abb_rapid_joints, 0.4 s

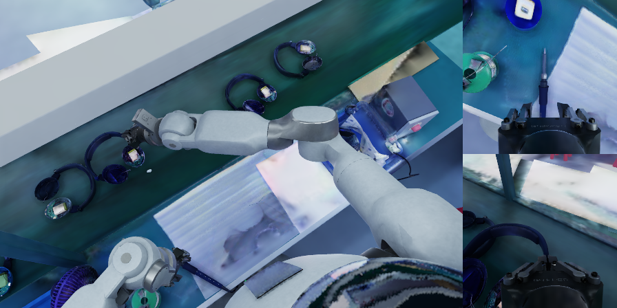R joints -10 82 -52 59 66 -25 11, 683 140 71, 59 50 -63, 64 -77 0, 3. L joints 39 -26 32 -133 -152 -8 -78, 214 146 76, -5 -16 -99, 55 -83 10, 45. Camera 108 56 1008, 34 -19 -92, -49 -87 0
T_ROB_R: MoveAbsJ [-9.7,81.5,-51.7,58.9,66.4,-25.1,10.7], vmax, fine, tool0;
T_ROB_R: g_MoveTo 3.2;
T_ROB_L: MoveAbsJ [39.0,-26.1,32.4,-132.7,-151.9,-8.2,-77.8], vmax, fine, tool0;
T_ROB_L: g_MoveTo 44.6;

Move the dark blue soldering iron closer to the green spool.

T_ROB_R: g_MoveTo 0.0;
T_ROB_L: MoveAbsJ [40.4,-26.2,33.3,-132.4,-150.7,-7.8,-75.8], vmax, fine, tool0;
T_ROB_L: g_MoveTo 45.9;
